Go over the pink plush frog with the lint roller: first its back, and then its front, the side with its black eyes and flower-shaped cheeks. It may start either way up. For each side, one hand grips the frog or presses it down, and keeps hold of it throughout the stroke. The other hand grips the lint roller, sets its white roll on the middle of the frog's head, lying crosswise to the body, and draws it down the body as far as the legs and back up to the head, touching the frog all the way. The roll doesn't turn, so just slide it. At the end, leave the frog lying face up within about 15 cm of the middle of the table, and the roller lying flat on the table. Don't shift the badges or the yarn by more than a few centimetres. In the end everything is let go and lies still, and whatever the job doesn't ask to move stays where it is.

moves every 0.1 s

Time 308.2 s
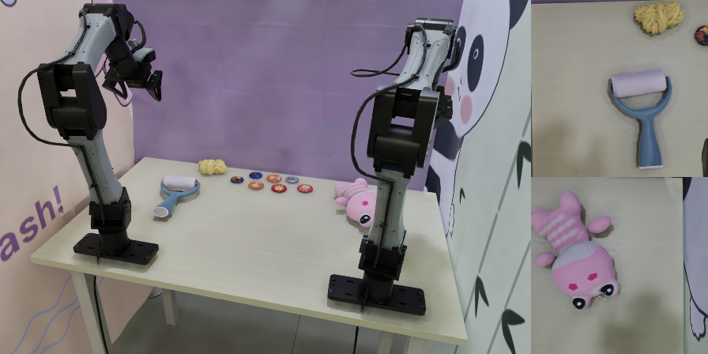C529 R585588477509589545597502475098 L416587519514587547596499474098

R500504502499502502500 L501503499
R500508505499504503500 L501505497
R499517511497508508488 L503511494499500500500
R500525516496513511488 L504513491
R499532520495516514484 L506519487500499501491
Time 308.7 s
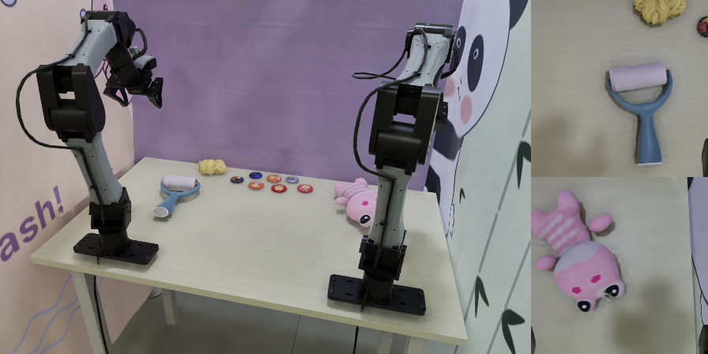C529 R586593480507591542594508468084 L417592518514588545596498474096

R497534521494519516489 L508524484499499501491
R496534522494520517485 L509528482498499501490
R496534523494521517489 L509530482498498501494
R495535523494522517485 L509531482498498501491
R494535523493522516489 L508532482498498501494
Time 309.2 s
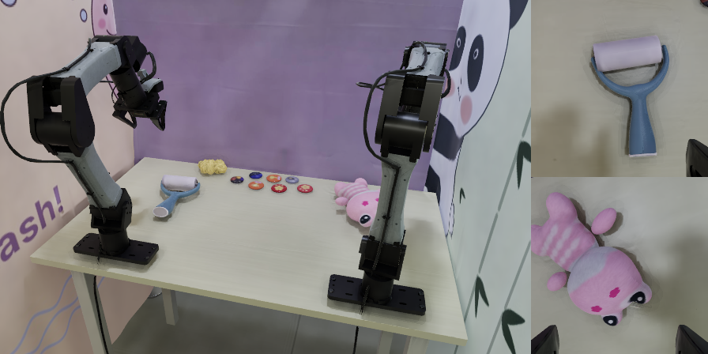C529 R587608489499595532581519445060 L421606510513590541596499473081

R494535522493522516485 L507532482498497501493
R494535523492522516490 L508532482498497501495
R494534522492523515490 L508532483498497501495
R494533524492523514494 L507532483498497502500
R494530525492523513500 L507532483497497502500
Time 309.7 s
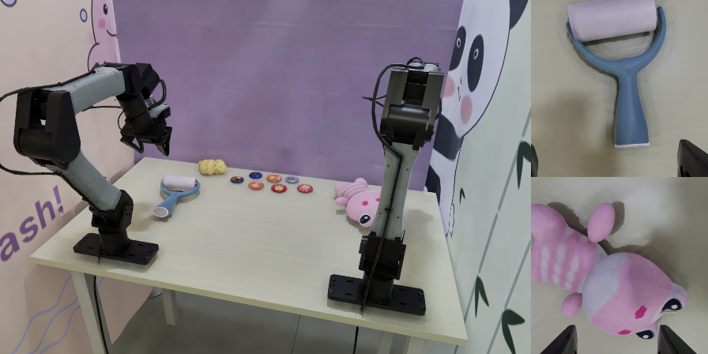C529 R586624496489598519559522422043 L425621502511592537596500473073

R495528527493523512500 L507532483498497502500
R496526529494522511500 L506530485498496501500
R497523527494521510500 L505526486499496501500
R497516522496517508500 L504519491499496500500
R497513519497514506500 L503513494500497500500
